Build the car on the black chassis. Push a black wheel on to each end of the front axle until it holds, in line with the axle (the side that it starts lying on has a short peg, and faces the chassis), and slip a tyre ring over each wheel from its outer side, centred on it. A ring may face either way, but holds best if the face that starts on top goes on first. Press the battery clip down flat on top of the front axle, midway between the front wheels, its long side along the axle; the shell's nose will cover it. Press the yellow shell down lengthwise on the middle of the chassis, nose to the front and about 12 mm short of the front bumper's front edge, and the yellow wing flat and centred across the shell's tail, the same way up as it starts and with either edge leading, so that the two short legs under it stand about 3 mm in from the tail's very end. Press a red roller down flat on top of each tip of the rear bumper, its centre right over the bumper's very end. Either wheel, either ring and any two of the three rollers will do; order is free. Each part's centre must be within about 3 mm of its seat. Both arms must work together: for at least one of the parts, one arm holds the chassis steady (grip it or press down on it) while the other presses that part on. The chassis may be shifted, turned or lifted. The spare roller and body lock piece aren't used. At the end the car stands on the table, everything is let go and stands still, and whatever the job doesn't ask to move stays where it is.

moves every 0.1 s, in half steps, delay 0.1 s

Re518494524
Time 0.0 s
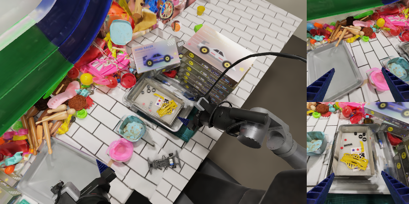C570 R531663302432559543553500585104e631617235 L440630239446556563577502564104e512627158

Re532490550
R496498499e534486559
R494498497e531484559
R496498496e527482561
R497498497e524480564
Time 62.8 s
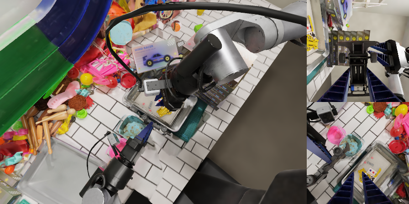C570 R499631297451587491482500598019e592553315 L497635279552500585481403512036e490620166

R500542525500506497500 L497504500479500465490
R493544521500506497500 L499504499477500463490
R487558524501508496500 L499500499468500448490
R487568524500508494500 L499502499466500446490
R493546518499506496500 L499502499477500466490
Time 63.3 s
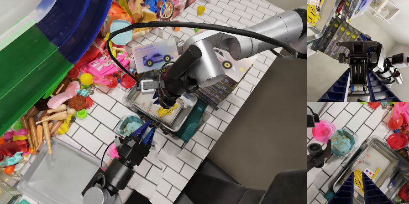C570 R496645303454588494488500599019e588561314 L497635279552500585441427536036e489619166

R491546520500506497500 L499502499476500465490
R484556524500508497500 L497500500469500449490
R487568524500508494500 L500502500468500445490
R491546520500506497500 L499504499477498463490
R491546520500506497500 L500506492486498491490
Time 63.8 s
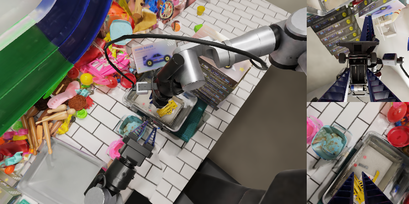C570 R493659308456590496494501600019e581569312 L496635279552500585420465549036e488618164

R487558524501508496500 L504508487487498501490
R487568524501510496500 L507508484487496504490
R491546520500506497500 L507506487492498503490
R491548517500506497500 L509508480483496506490
R484558516500508497500 L511518472470492510490
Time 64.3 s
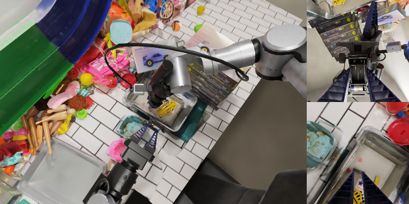C570 R489672314458591500500500600019e575577309 L497638276548513587419471550036e485615156

R490548510500506497500 L514510475480496508490
R500518508 L518510473479498507490
R501502504 L516522468467494510490
L518522465467494513490e449440469
L523522466467494513490e451438484
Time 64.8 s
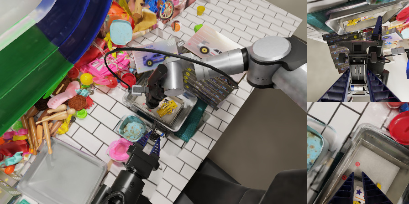C570 R488678315459591501502500600019e571581306 L500643268540541582417478551036e476605146

L521524468467494513490
L520524469467494513490
L518530470465492513490
L516532473465492513490
L513528482470494510490
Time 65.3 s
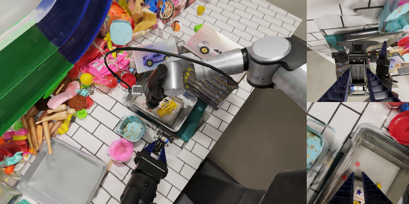C570 R488678315459591501502500600019e571581306 L504653260528570566415486550036e469598147

L507524487475496508490
L506522489479496507490
L503510494490498504490
L503508497492498503490
L499514496487496504490
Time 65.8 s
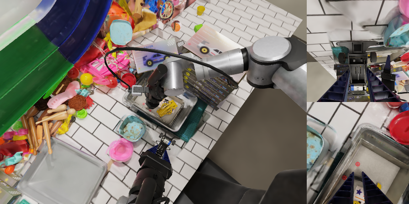C570 R488678315459591501502500600019e571581306 L505657257521581554413490549036e469600153

L500512497490498504490
L499512496490498504490
L500512497490498504490
L500512497492498503490
L499512496492496503490
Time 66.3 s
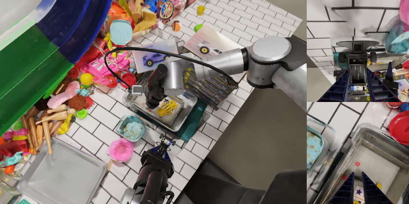C570 R488678315459591501502500600019e571581306 L506660256518586547413492548036e469601158

L497508497494498503490
hold
hold
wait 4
R497504500 L500510497490496501490
R496508499 L501522496482494504490
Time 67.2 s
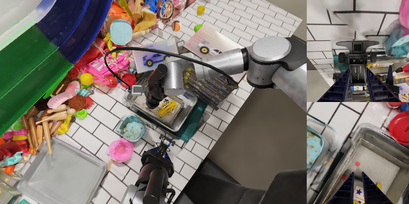C570 R488678316459591501502500600019e571581306 L505662255516589542412493547036e470602163

R490512496 L503532497473494510490
R489514497 L500542494466492511490
R489516497 L499544499466492511490
R490516499499500499500 L497546497465490513490
R492518497 L497544497463490511490
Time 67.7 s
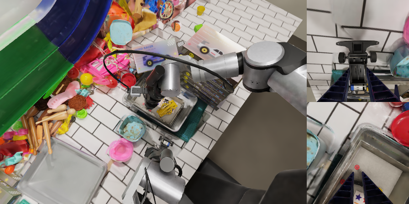C570 R486682315459591501502500600019e568584303 L506673254504599515409498541036e474603180

R496518499 L497544497463490511490
R497514497 L494540500479494507490
R497508497 L497534500494498503490
R496506496 L496530496
R497506497 L501524499
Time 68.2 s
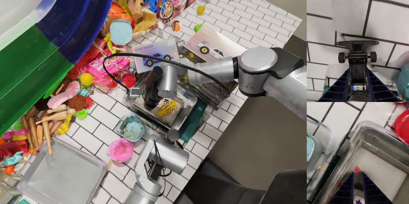C570 R485685316460592501502500600019e566586301 L505682253499600499407500538036e480604192

R497504497 L500520500
R497502497 L501516499
R497502494 L500514497
R496504496 L500514500
R497504497 L500514500
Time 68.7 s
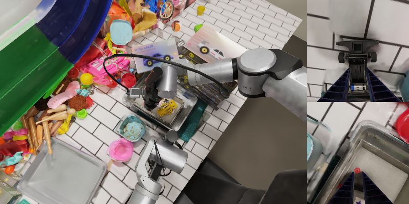C570 R485686315460592501502500600019e566586301 L505686253499600498407500538036e481605192

R499504499 L501508499
R500506500
R500504497500500500481 L500502497500500500517e496494504
R500502497500500500481 L500502497500500500517e496494504
R501502499500500500489 L499502499499500501514
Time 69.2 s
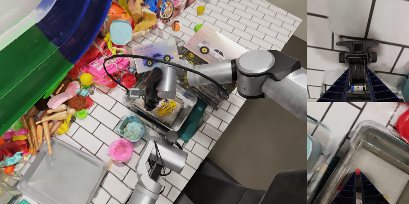C570 R485687315459591501502500600012e566587301 L505687253499600498407500538049e481605192

R501502499500500500489
R501502499500500500489
hold
hold
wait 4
R503476500 L500472500
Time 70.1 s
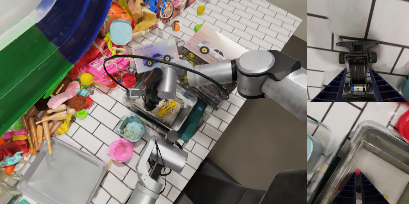C570 R485687315459591501502500600012e567585302 L505687253499600498407499538051e480604192

R504450499 L500446500
R513428479 L483424489
R527422453 L466414469
R535450442 L455440460
R534474443 L455468460
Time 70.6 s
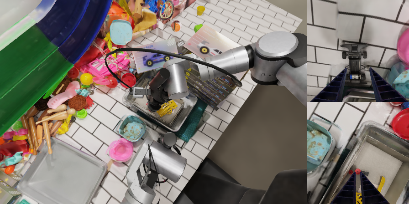C570 R492673308460591501504500600012e575578308 L499671247498600498407499537051e473598187

R540488444 L453482453e459468448
R524492468 L475488472e470470470
R523494466 L472488474
R533494459 L462486462
R543498446 L449484452
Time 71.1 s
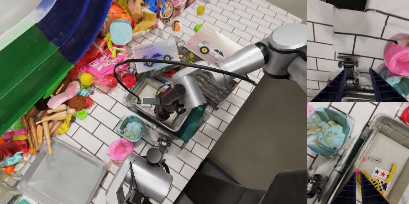C570 R501672297459591501503500600012e582576311 L488667237498600498407499537051e465592176

R524496468 L475490472
R524496468 L473490473
R533494459 L463486460
R543496446 L449484452
R524496468 L473492473
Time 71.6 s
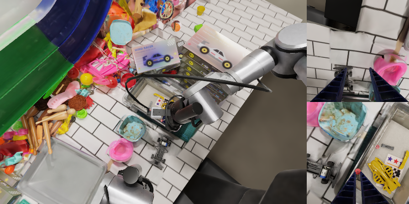C570 R510671286459591501503500600012e588577312 L478664227499600498407499538051e461586164

R523498469 L472492472
R533498462 L463486460
R543500446 L449484452
R524498468 L473490473
R520504472 L486494486
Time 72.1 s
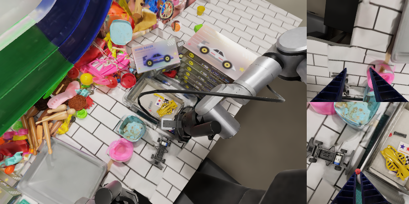C570 R518672276460592500502501600012e592580311 L468661218498600498407499537051e459581153

R523510472 L492496489
R527514465 L487496487
R520510475 L492498489
R514506480 L493498493
R509504486 L497498494
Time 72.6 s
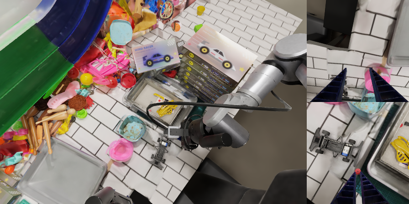C570 R524675270460592501503500600012e594584310 L465660215498600498407499538051e459579150

R503508492
R500510497
R499510499
R496510499
R497510497
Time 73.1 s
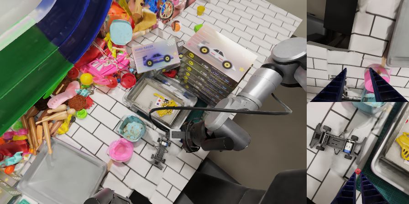C570 R525677269460592501502500600012e594586309 L465660215499600498407499538051e459578150

R499510499
R497508500
R494502500
R494498500
R496498501
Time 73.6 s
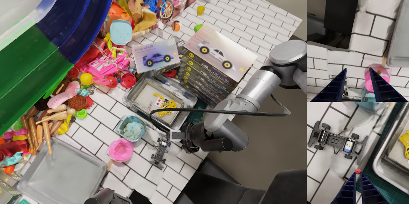C570 R525679268460592501502500600012e594587309 L465660215499600498407499538051e459578150

R496498501
R496498501
R496498501
R496498501
R496498501
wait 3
R492508500
R484514501
R484516501
R493510501
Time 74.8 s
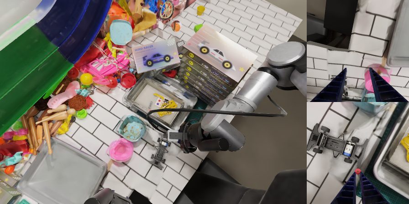C570 R522681269459591501502500600012e592588308 L465660215499600498407499538051e459578150

R500510500
R503512500
R504514499
R506516500
R506516497
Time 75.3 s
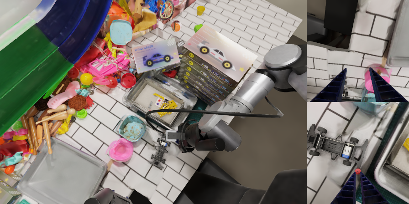C570 R521683269459591501502500600012e592590307 L465660215499600498407499538051e459578150

R507516499
R507510499
R506504500
R504504499
R504504499
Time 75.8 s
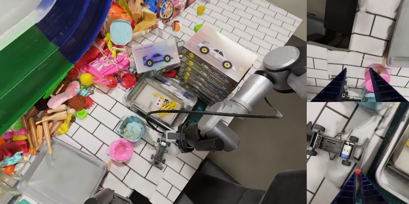C570 R522685269459591501503500600012e592591307 L465660215499600498407499538051e459578150

R504502499
R504502499
R504502499
R504502499
hold
hold
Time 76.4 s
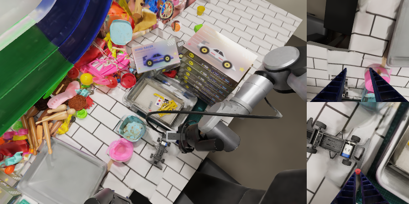C570 R522685268459591501502500600012e592591307 L465660215499600498407499538051e459578150

hold
hold
R500500500500500500514
R499500501500500500508
R499500501500500500505
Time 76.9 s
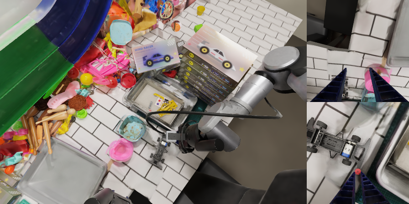C570 R522685268459591501502500600020e592590307 L465660215499600498407499538051e459578150

hold
hold
hold
R499470501500498500500
R497440503500494500500
R474422534501486501513
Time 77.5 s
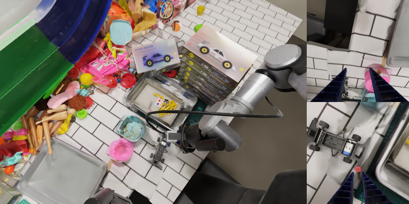C570 R523680269460592500500501600020e591586308 L465660215499600498407499538051e459578150

R462420561501482499513
R452450573503486500508
R453484569503488500500
R463498568501490499500
R473498552
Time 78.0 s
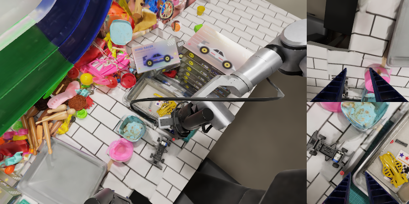C570 R513670283463593493485501599032e589574313 L465660215499600498407499538051e459578150

R474502551503494500500
R469506557501488499500
R463506568501490499500
R473504549
R473504547501496499500
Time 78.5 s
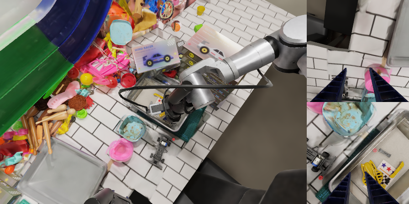C570 R507672297465593492477500597032e584572312 L465660215499600498407499538051e459578150

R467506552500490500500
R463504562501492501500
R472504551501494499500
R476508535501496499500
R479510527500496500500
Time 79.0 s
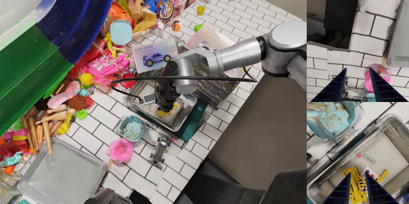C570 R500674308467594489469500595032e578575310 L465660215499600498407499538051e459578150

R484510521
R489510520501498499500
R491508514
R493506510
R493504510500498500500
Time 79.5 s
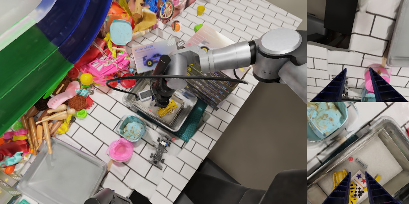C570 R497676313468594489466500594032e574578308 L465660215499600498407499538051e459578150

R494506508
R494506508
R496506507499498499500
R497502503
hold
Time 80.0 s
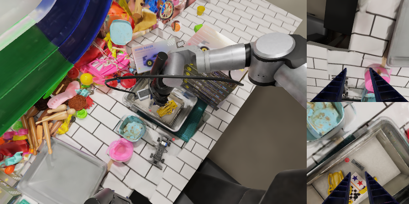C570 R496677314469594488464500593032e571580307 L465660215499600498407499538051e459578150

hold
hold
R492512497
R486522494499498501500
R492518494
R497516500
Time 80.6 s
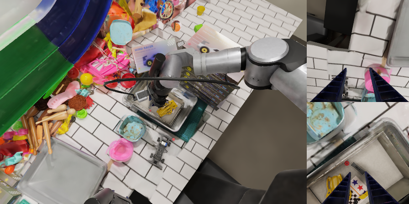C570 R494680314468594487463501593032e569582305 L465660215499600498407499538051e459578150

R497518500
R499518499
R497512500
R496512499
R497512500
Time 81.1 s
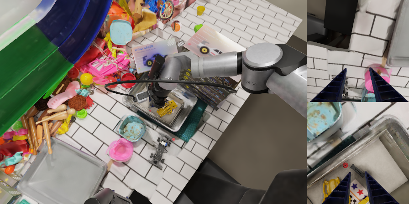C570 R493684313468594487463501593032e568584303 L465660215499600498407499538051e459578150

R499512499
R499510499
R499506499501498501468
R499502501501500501468
R499502501500500500482
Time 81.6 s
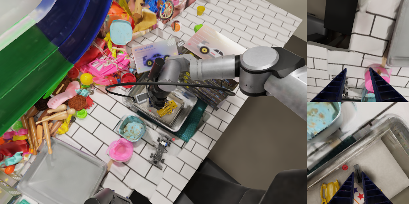C570 R493686313468594487462500593013e567586302 L465660215499600498407499538051e459578150

R503502503500500500488
R501500499500500500488
R500500500500500500488
hold
hold
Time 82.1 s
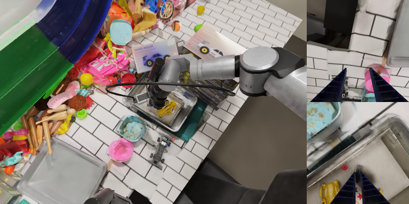C570 R493686313468594487463500593013e568585302 L465660215499600498407499538051e459578150

hold
hold
R499470499500502500490
R500440500
R500412489501510501490
R503398469500520500490
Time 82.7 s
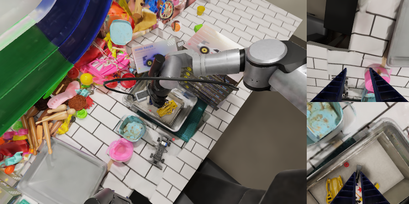C570 R493676313467594489469501595013e571580306 L465660215499600498407499538051e459578150

R506430443500514500490
R507470434501512501490
R514490426500512500490
R509490455
R509498455501504499490
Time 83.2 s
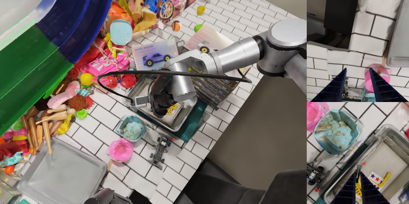C570 R495665297465594492481501598012e575572310 L465660215499600498407499538051e459578150

R511506446501512499490
R511508426500512500490
R511506449500508500490
R511508446499506499490
R513510439501512499490
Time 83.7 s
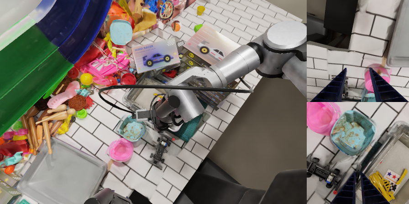C570 R497666285465594497493500600012e573574309 L465660215499600498407499538051e459578150

R514512424499512499490
R511508449499508499490
R511508452501508499490
R513508442501512499490
R514510424499510499490
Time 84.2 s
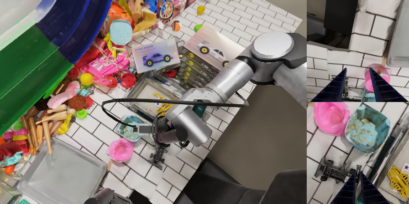C570 R499668268465594501504500600012e568579305 L465660215499600498407499538051e459578150

R511508452500508500490
R513512451500508500490
R511516446501512499490
R513516439499510499490
R510512456500508500490
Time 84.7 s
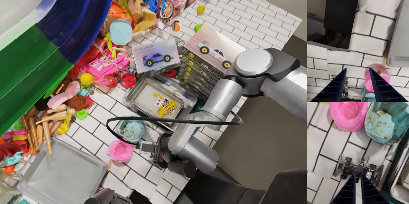C570 R501671254465594505514500599012e563586299 L465660215499600498407499538051e459578150

R507508473
R504516484500504500490
R503522492500506500490
R507524490500506497490
R503518494
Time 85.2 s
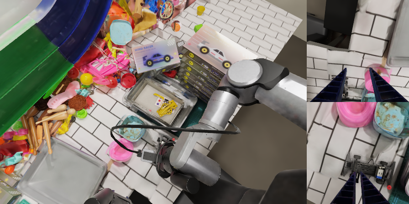C570 R502674248465594506518501598012e560590295 L465660215499600498407499538051e459578150

R504516496501504499490
R503514497
R504514496
R503512497500504500490
R503512494
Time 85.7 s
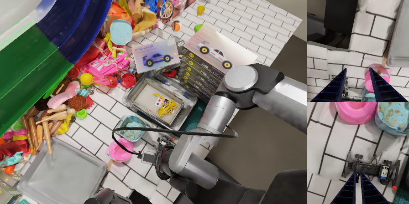C570 R502677247466594507521501598012e560592293 L465660215499600498407499538051e459578150

R503510497
R503506500
hold
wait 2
R493510501
R487518504
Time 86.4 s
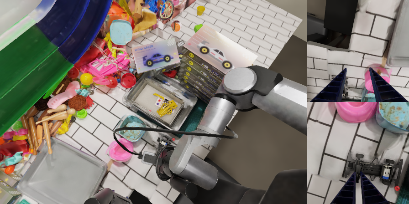C570 R502679246466594507522501598012e560594292 L465660215499600498407499538051e459578150

R487518507
R496516504
R500514500
R503514500
R501512501
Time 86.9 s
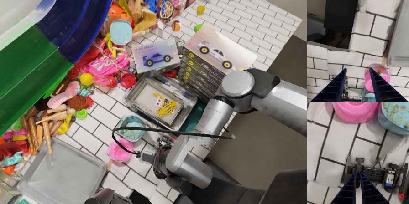C570 R500683247466594507522501598012e559595291 L465660215499600498407499538051e459578150

R501512501
R503512500
R503510500
R501506501
R503504500
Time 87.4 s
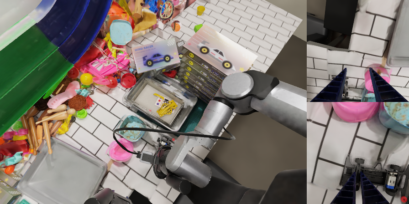C570 R500685247466594507522501598012e560596290 L465660215499600498407499538051e459578150

R503504500
R503504500
R503504500
R503504500
R503504500
R503504500
R503504500
R503504500
R503504500
R504504501
R503504500
R503504500
R504504501
R504504501
R503504500
R503504500
R504504501
R504504501
R503504500
R503504500
R504504501
R504504501
R503504500
R503504500
R504504501
R504504501
R503504500
R503504500
R504504501
R504504501
R503504500
R503504500
R504504501
R504504501
R503504500
R503504500
R504504501
R504504501
R503504500
R503504500
R504504501
R504504501
R503504500
R503504500
R504504501
R504504501
R503504500
R503504500
R504504501
R504504501
R504504499
R504504499
R504504501
R503502500501502499514
R503500500501502499507
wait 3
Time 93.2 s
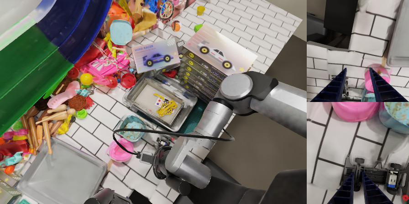C570 R500685247466594508522500597019e560595291 L465660215499600498407499538051e459578150

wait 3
R501470501500494500500
R500442503500490500500
R491418531500478503500
R493410558499470504500
R490438572500476506500
